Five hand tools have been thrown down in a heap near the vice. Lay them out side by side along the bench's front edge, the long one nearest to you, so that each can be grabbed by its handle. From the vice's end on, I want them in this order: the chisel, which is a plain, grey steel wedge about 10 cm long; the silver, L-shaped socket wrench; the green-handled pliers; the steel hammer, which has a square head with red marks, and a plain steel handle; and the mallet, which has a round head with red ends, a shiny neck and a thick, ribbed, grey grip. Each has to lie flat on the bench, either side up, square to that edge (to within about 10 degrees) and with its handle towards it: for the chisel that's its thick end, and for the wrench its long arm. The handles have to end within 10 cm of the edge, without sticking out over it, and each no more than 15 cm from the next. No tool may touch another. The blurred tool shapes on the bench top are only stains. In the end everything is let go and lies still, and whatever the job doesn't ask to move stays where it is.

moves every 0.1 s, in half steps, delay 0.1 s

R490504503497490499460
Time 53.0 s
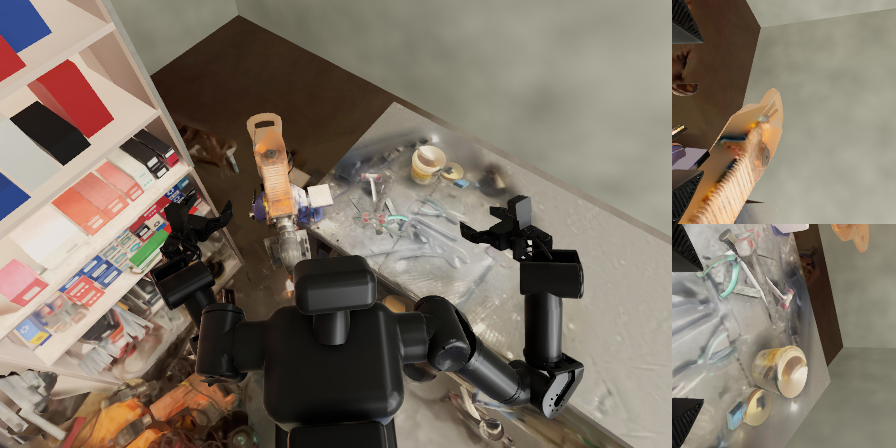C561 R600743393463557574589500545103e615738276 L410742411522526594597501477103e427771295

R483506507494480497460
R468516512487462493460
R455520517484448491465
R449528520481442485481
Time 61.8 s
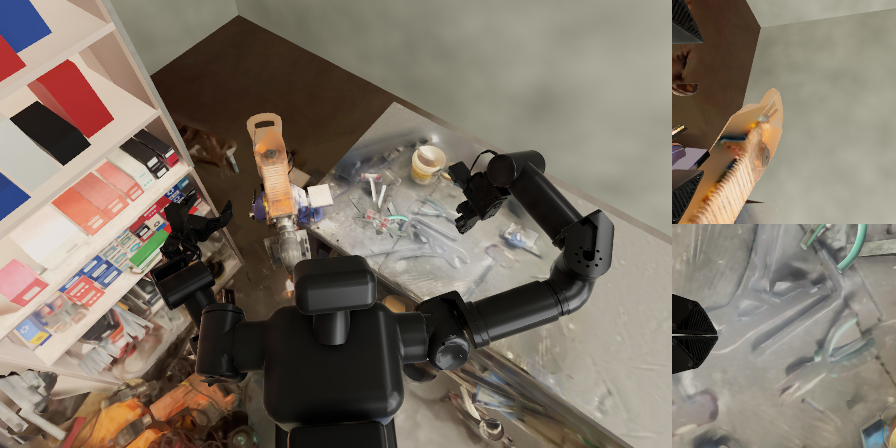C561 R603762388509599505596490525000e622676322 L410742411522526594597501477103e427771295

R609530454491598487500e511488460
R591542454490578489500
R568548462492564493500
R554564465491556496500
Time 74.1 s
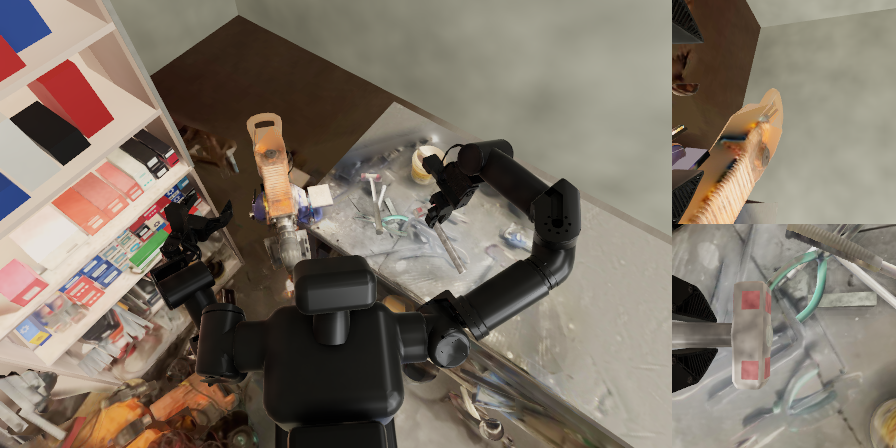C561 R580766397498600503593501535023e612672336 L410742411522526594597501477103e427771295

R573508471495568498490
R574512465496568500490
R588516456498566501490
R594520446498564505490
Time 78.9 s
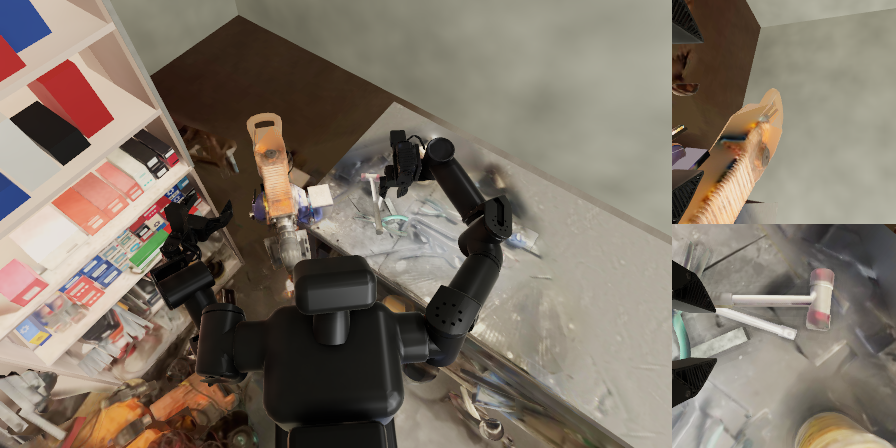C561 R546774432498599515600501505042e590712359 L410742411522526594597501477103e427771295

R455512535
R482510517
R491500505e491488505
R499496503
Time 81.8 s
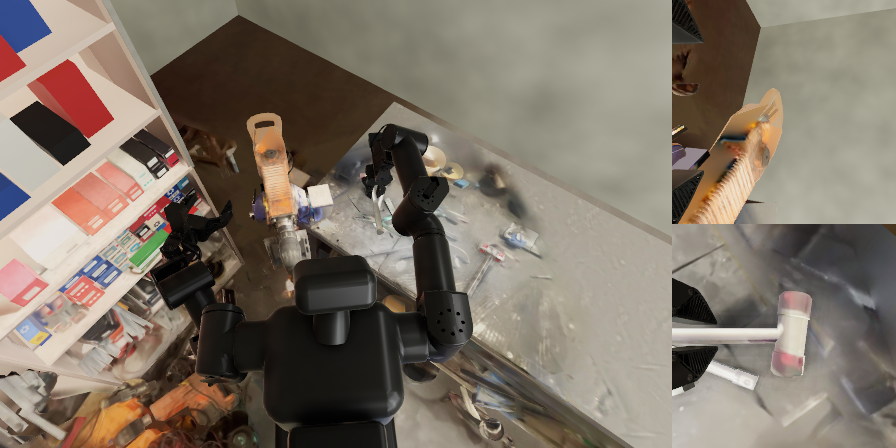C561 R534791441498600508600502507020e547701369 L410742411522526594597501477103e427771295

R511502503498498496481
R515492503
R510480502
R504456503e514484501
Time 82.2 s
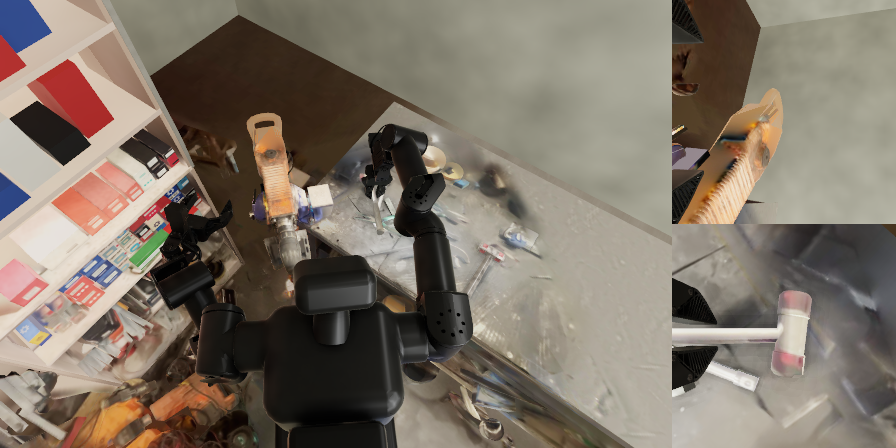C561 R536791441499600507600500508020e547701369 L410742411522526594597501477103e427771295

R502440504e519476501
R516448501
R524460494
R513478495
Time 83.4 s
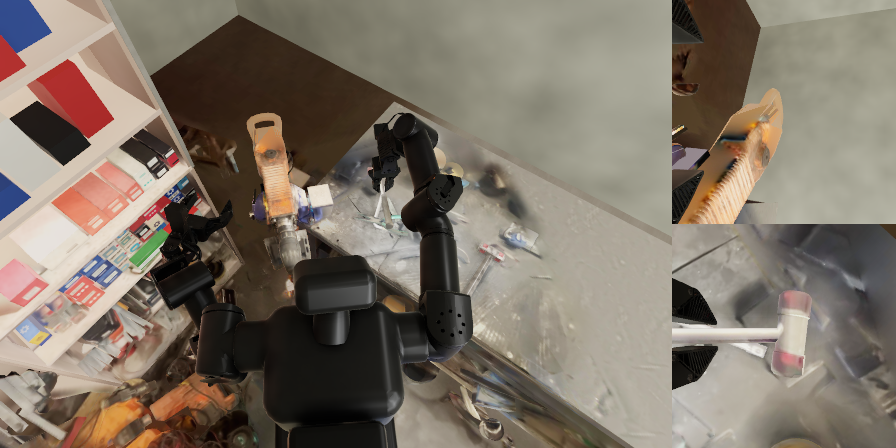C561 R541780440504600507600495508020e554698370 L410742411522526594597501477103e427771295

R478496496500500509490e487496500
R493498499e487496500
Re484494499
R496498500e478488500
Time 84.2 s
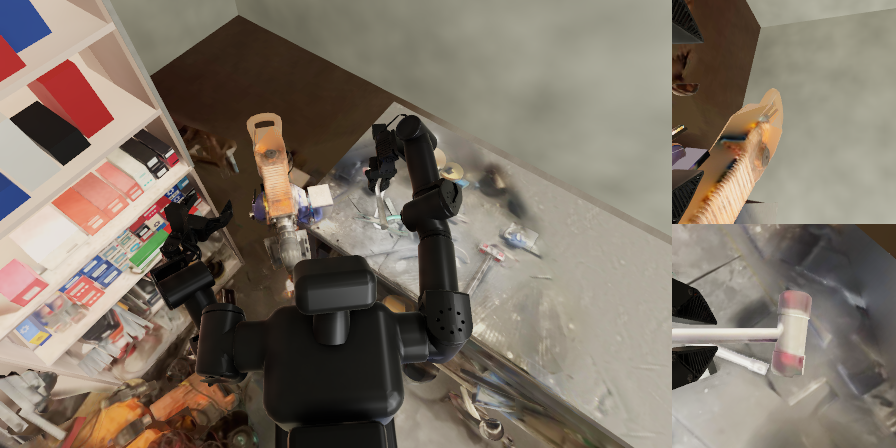C561 R537780440499600507600500507020e555699370 L410742411522526594597501477103e427771295

Re473482501
Re473482501
Re470482500
Re470482500
R515490490
R529480478
R577492453500508496490
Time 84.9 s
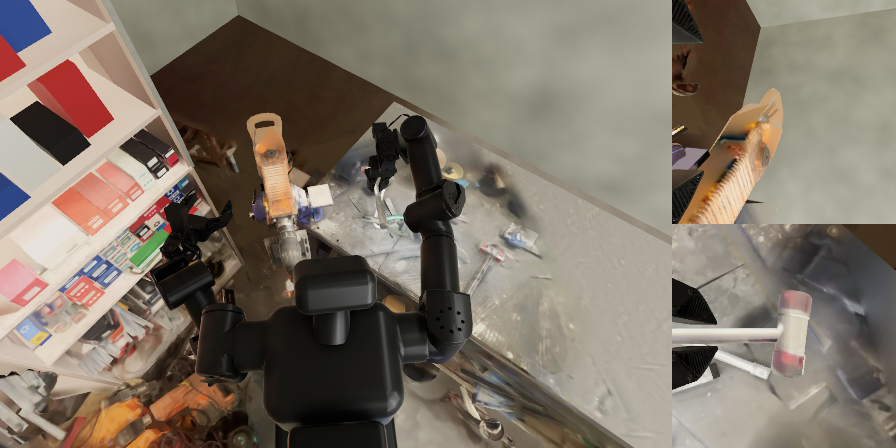C561 R537777439498600507600502508020e561702369 L410742411522526594597501477103e427771295

R601500422499516498490e713578428
R633512384496518493490e732554400
R645530355492518493490e716532379
R639530356493520495490e681508371
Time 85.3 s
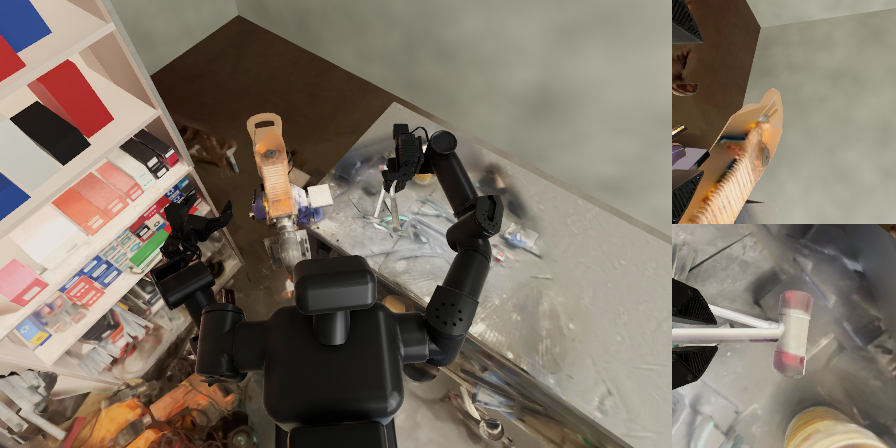C561 R553773431497599511600503498020e589712359 L410742411522526594597501477103e427771295

R628520383497520495490e637486378
R609510406501518497490
R603508416502520499490
R606506417502520499490
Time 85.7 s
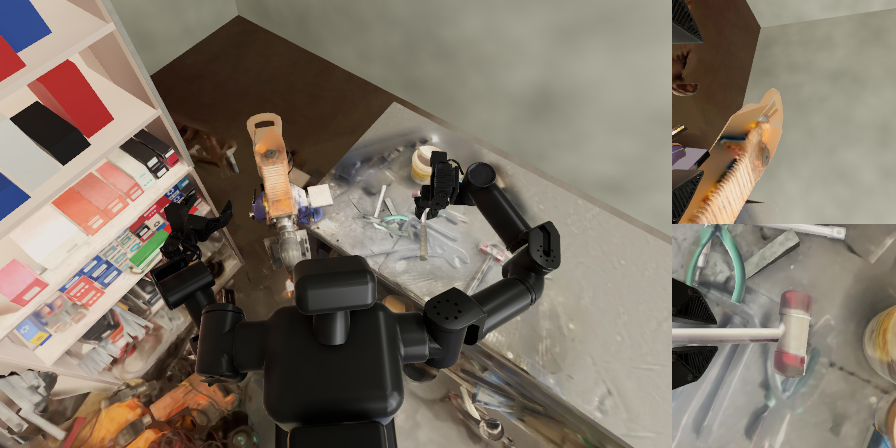C561 R577777408501599510599501484020e616710335 L410742411522526594597501477103e427771295

R608504418502520499490
R608504418504520498490
R608504418503522496490
R609504415501522497490
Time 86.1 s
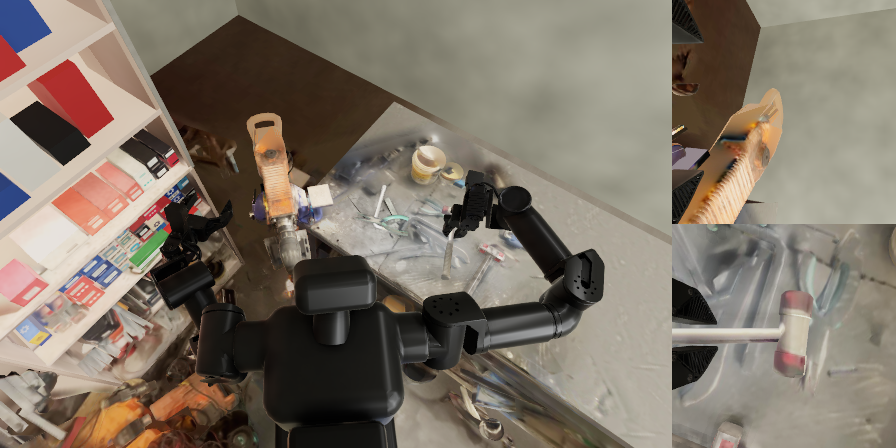C561 R598777392502599512596502470020e627700312 L410742411522526594597501477103e427771295

R609506415501520497490
R611506414501520497490
R608506413501522497490
R605506415501522497490
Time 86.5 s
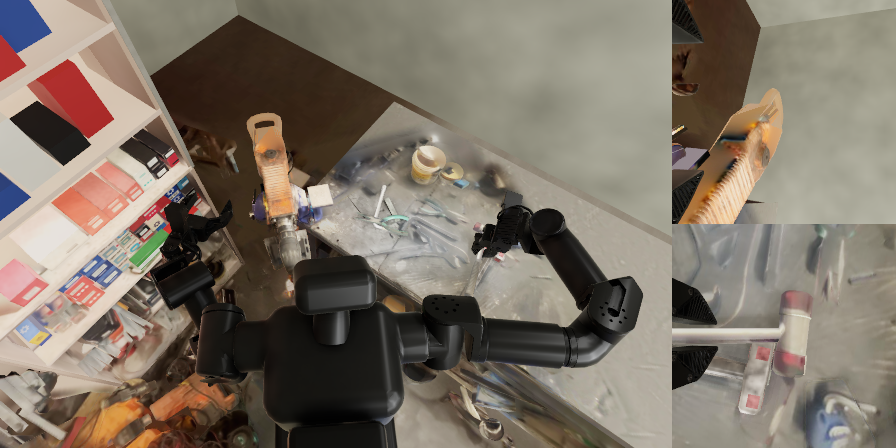C561 R619778375505599514591502458020e629687293 L410742411522526594597501477103e427771295

R603506421501520497490e481440442
R592512431502518499490e483448459
R589520433500516496490
R567534447499514498490
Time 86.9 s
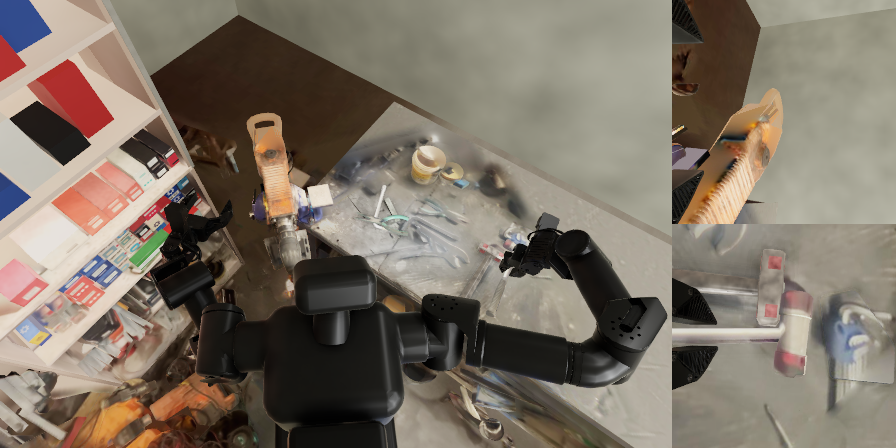C561 R638780360507599515585502447020e626678282 L410742411522526594597501477103e427771295

R554542460499512498490
R532546479502506499490
R515546490
R504536498
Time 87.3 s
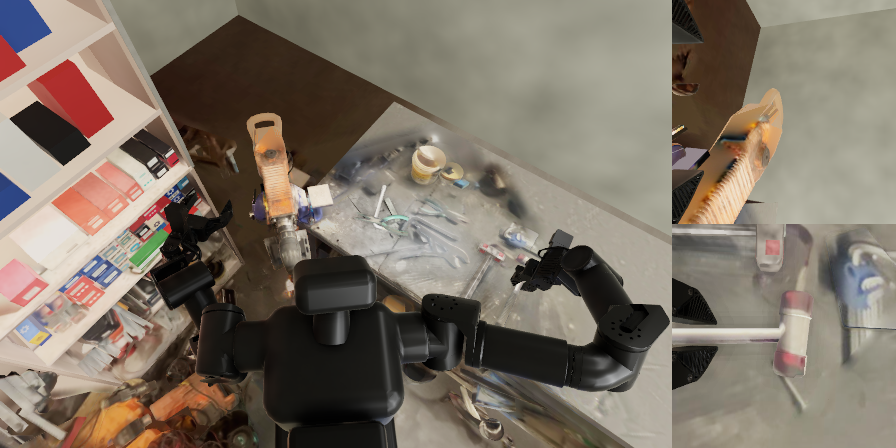C561 R647789353509599514582501442020e626677280 L410742411522526594597501477103e427771295

R503524501
R507512501499502498520
R507504501499502498520
R506500499500502500517
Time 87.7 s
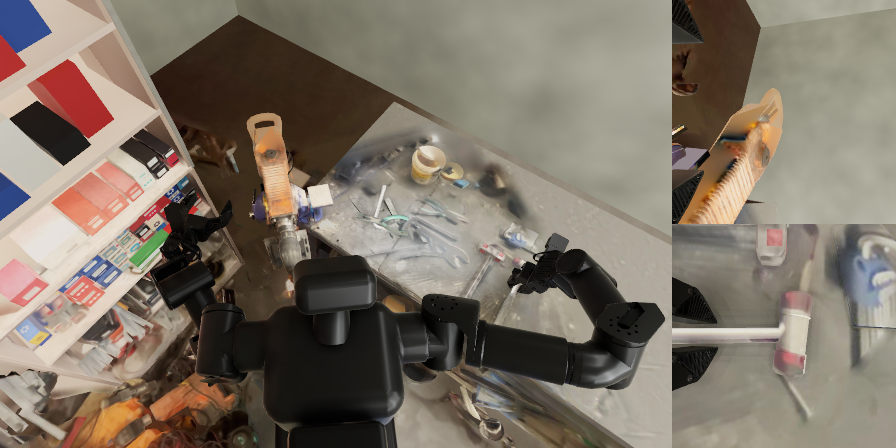C561 R646793353508599514581501442026e627679281 L410742411522526594597501477103e427771295

R504502498500500500508
R504502498
R504502498
R504502498
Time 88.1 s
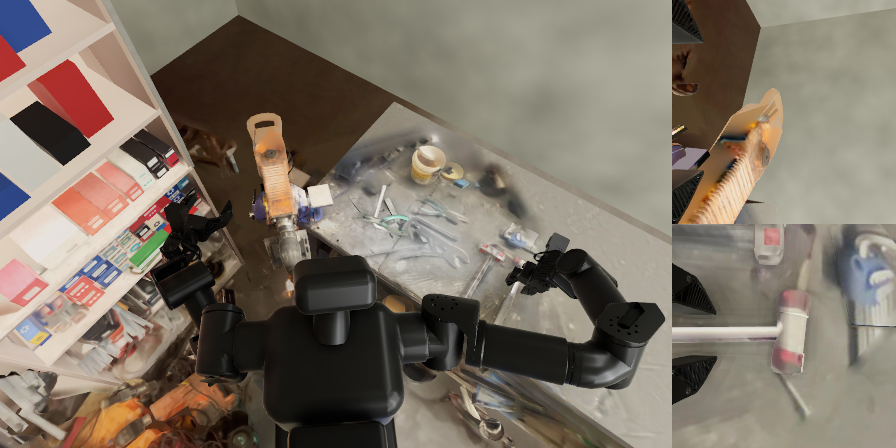C561 R647793354509599514581501442038e627679281 L410742411522526594597501477103e427771295

R504502498
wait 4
R498482496
R496462493
R480440504500492500500
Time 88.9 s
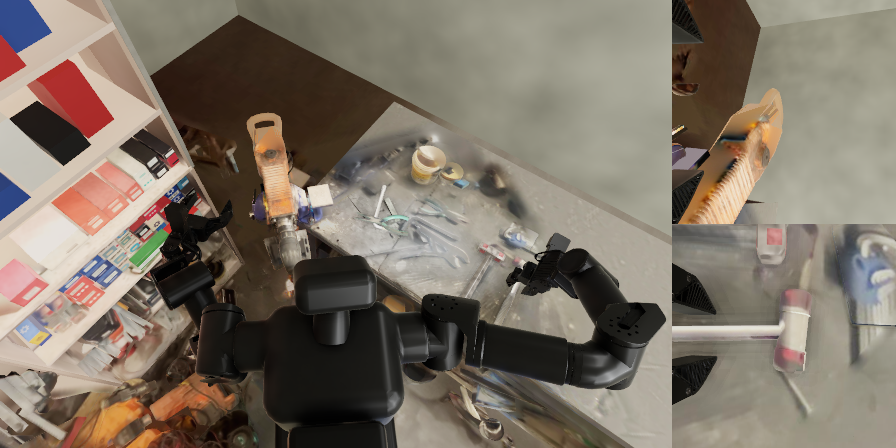C561 R647791353508599513581501442038e626678281 L410742411522526594597501477103e427771295

R463428515500484500500
R428440540500466500500
R406456557498450501500
R387476569497444504500e513516559
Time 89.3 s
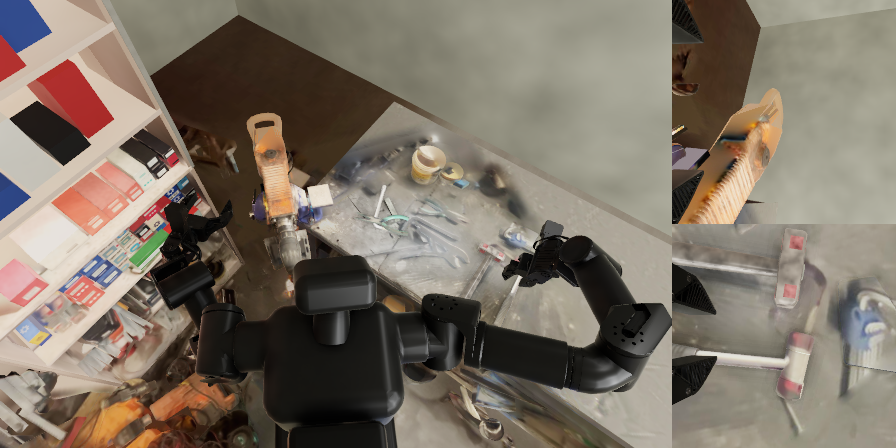C561 R636779356506599513590500457038e626676281 L410742411522526594597501477103e427771295

R391484571496444502500e516526573
R385492565494442501500
R387494569496442500500
R386492571496442502500
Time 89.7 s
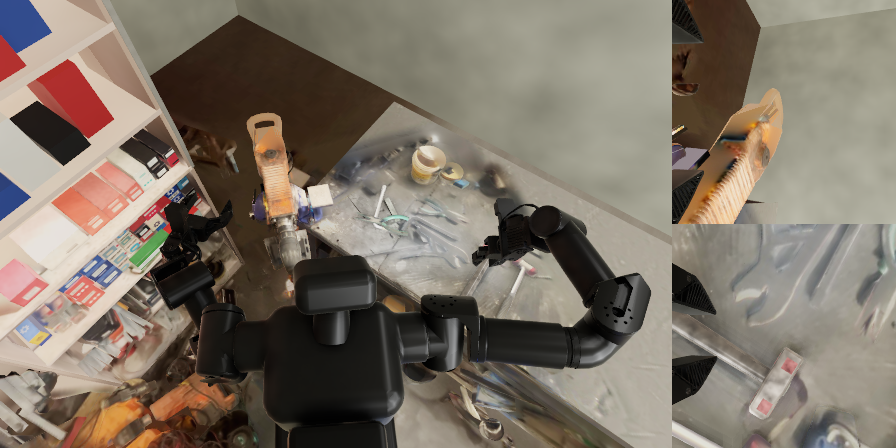C561 R614776369500600509600500498038e628684296 L410742411522526594597501477103e427771295

R385492574496444502500
R382492576499444503500
R379490580499444503500
R381478583500434496500e442418635
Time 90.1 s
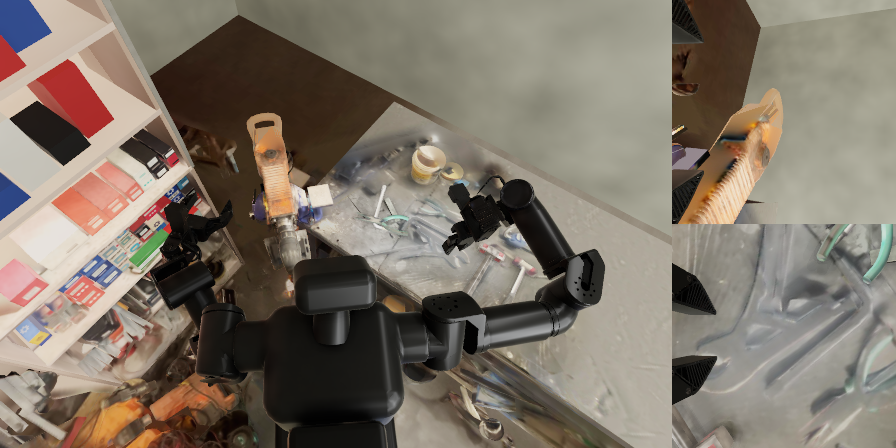C561 R593777381496600504594502533038e625702319 L410742411522526594597501477103e427771295

R367472595498422492500e419404651
R362464602500416487500e397402656
R363458604501416484500e386412644
R365464596500420487500e379424623
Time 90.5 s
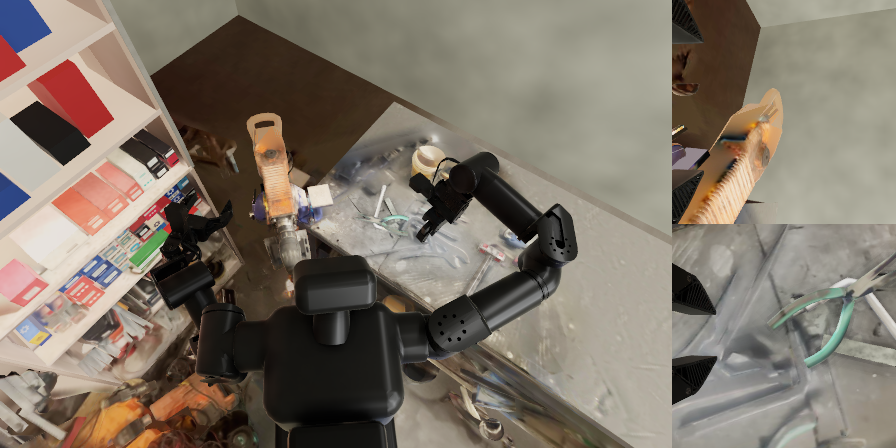C561 R572777394495600501576503565038e614693339 L410742411522526594597501477103e427771295

R361476587499422489500e375432602
R366490575499432489500e378442585
R380502564499442489500e383458569
R430514539499470494500
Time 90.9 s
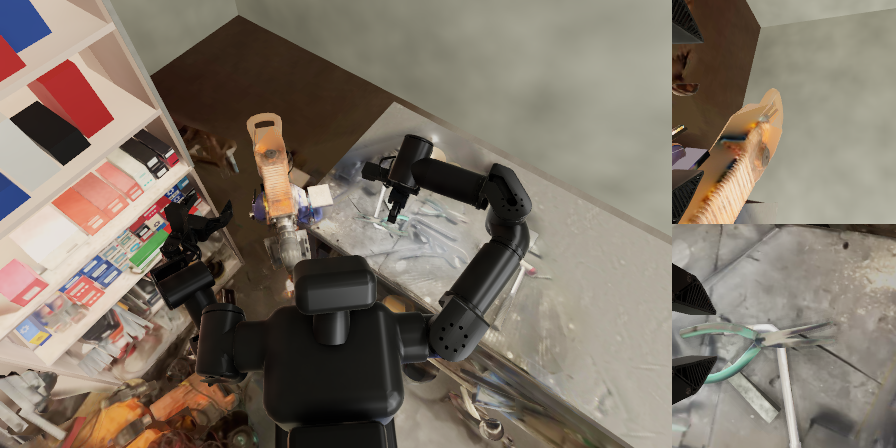C561 R546774410501600499538500592038e594683357 L410742411522526594597501477103e427771295

R466522522501492497500
R488514511
R495506503
hold
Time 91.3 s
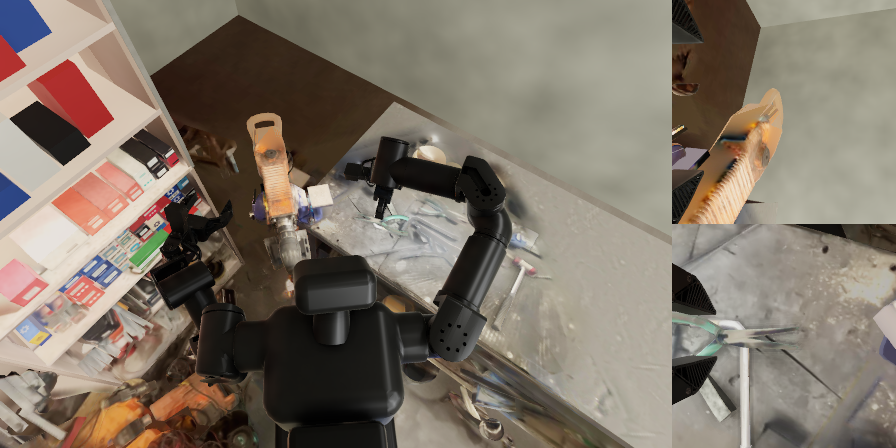C561 R539777414503600500530500595038e585682362 L410742411522526594597501477103e427771295

hold
hold
R490514503
R483530507498500501500
R488548502
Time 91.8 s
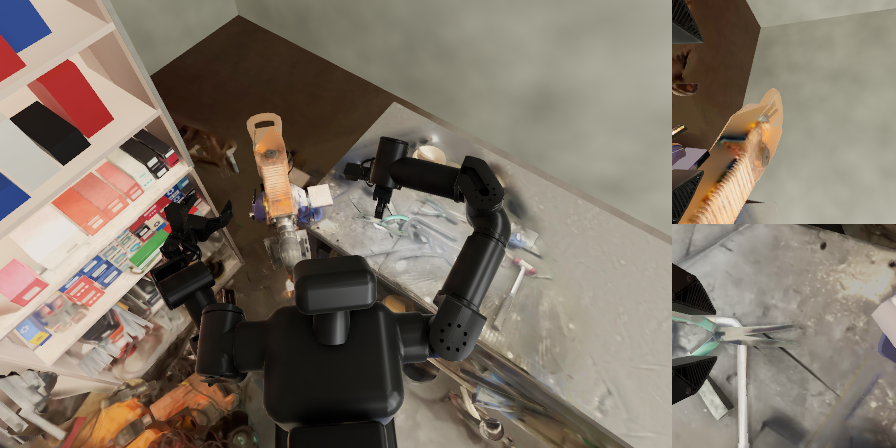C561 R538778415503600500530499595038e584683363 L410742411522526594597501477103e427771295

R497558499
R501554497
R500546496
R499532498
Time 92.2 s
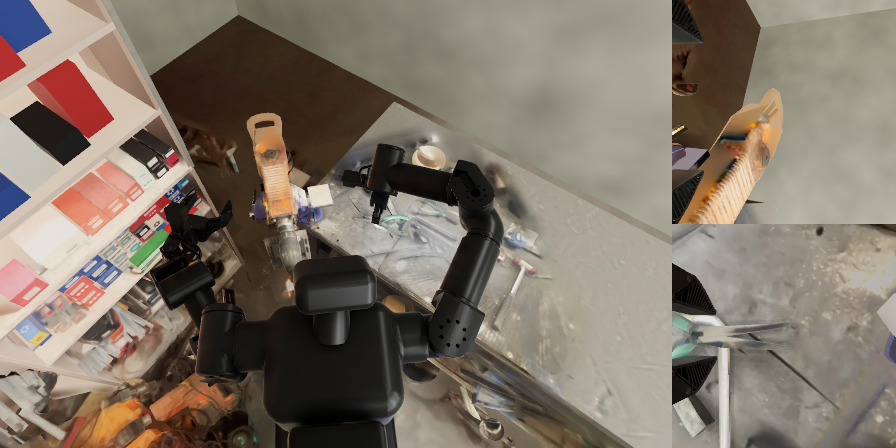C561 R537788415502600499530500595038e582689364 L410742411522526594597501477103e427771295

R499524498
R501512502500498500462
R500504500500498500462
R502500499500500500472
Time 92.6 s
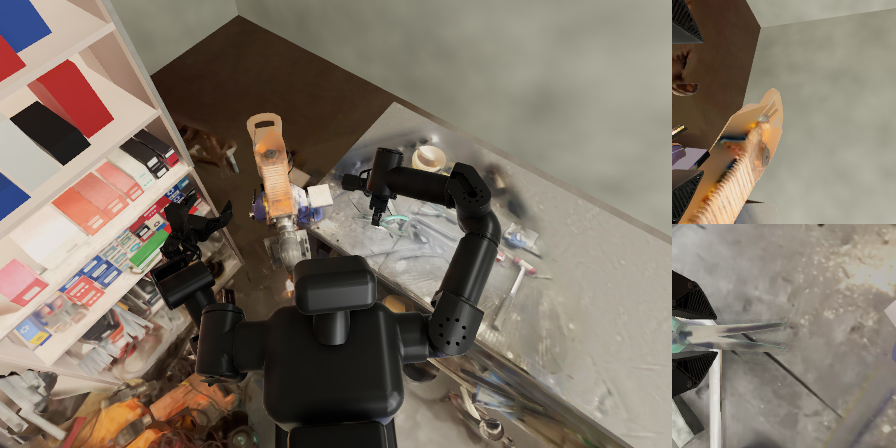C561 R537792415502600499530501595022e582691365 L410742411522526594597501477103e427771295

R500500500500500500486
R500500500500500500486
R500500500500500500486
R500490500
R500480500
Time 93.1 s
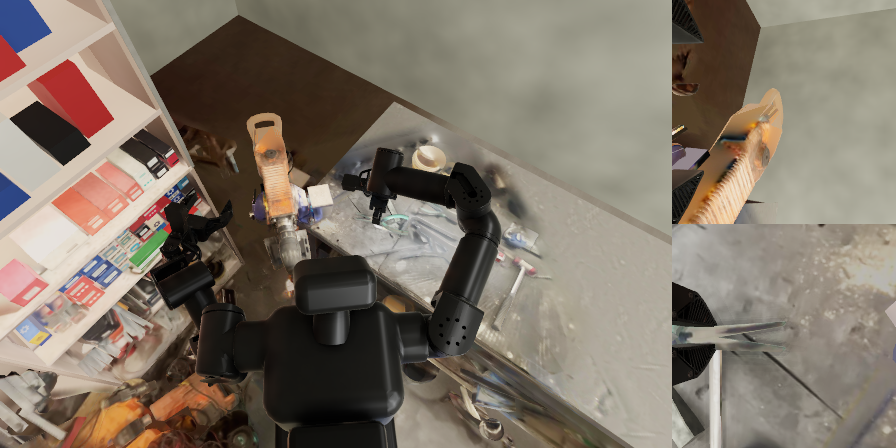C561 R537792415502600499530501595015e582691365 L410742411522526594597501477103e427771295

R503458501
R505444502
R511448499
R515462494
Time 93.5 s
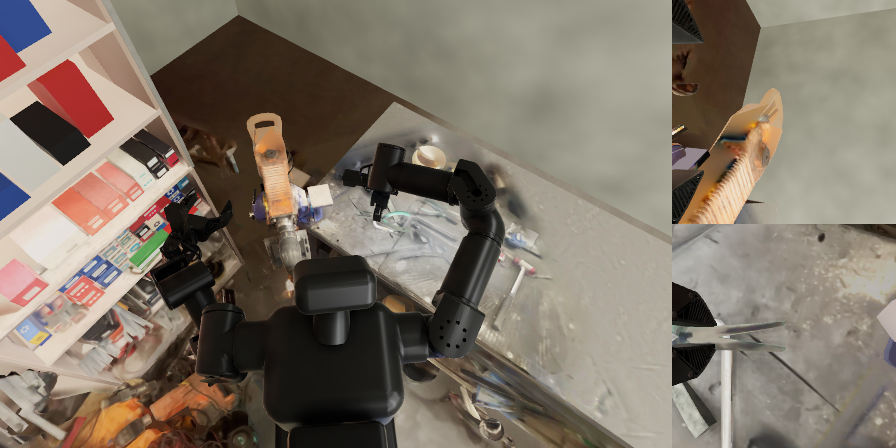C561 R537785414502600498530501595015e583687364 L410742411522526594597501477103e427771295

R511480494
R506492499
hold
hold
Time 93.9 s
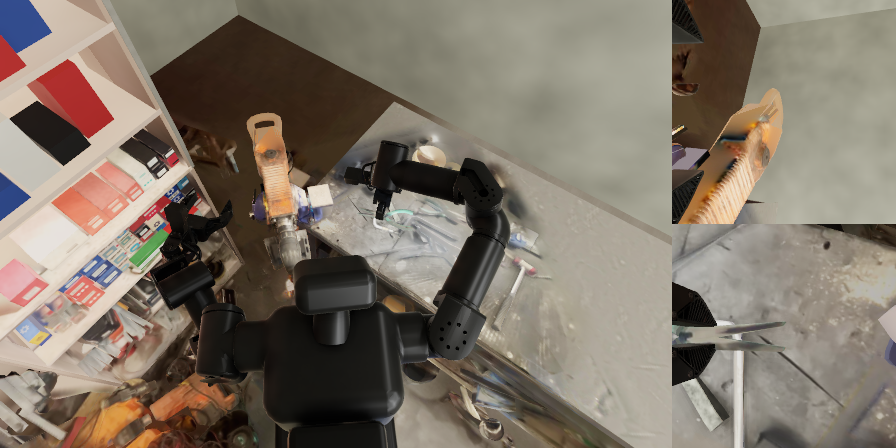C561 R539782413502600498530501595015e585685363 L410742411522526594597501477103e427771295

hold
hold
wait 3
R516490487500506500490
R531480477500512500490
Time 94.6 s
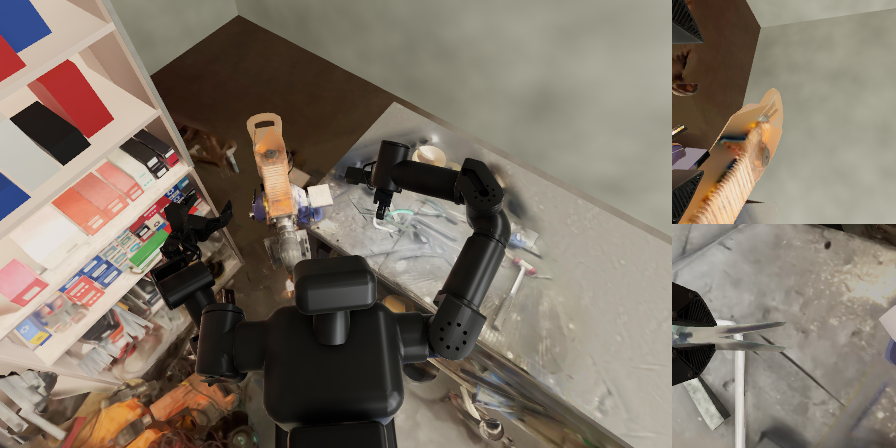C561 R540781413502600498531501595015e586685362 L410742411522526594597501477103e427771295

R550480467502536499490
R563486457503558501490
R567496451501568502490
R566500454501572502490e557494458
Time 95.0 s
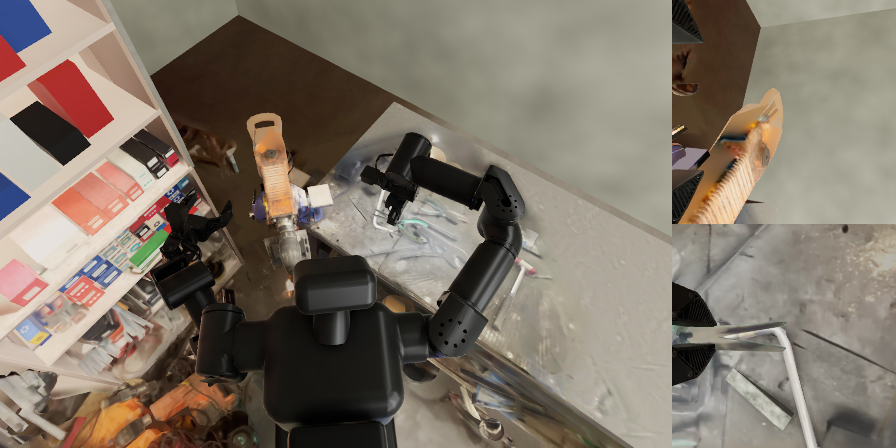C561 R550778405503600499556500583015e595688358 L410742411522526594597501477103e427771295

R579500452502582499490e569470443
R596496451503596496490e585468421
R607496446500606496490e598482403
R612500438499606494490e600500389
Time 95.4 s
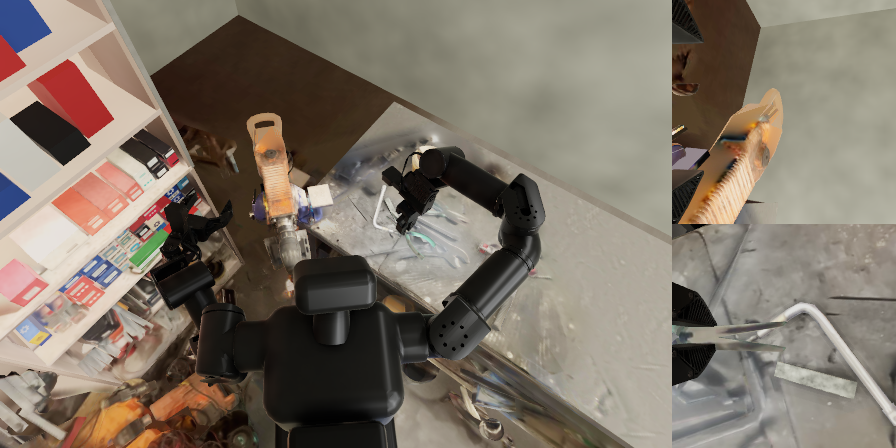C561 R559778397500600499585501553015e606687348 L410742411522526594597501477103e427771295

R606506435497598495490e593518381
R584510440496578497490
R562506451500570500490
R561510452500568500490
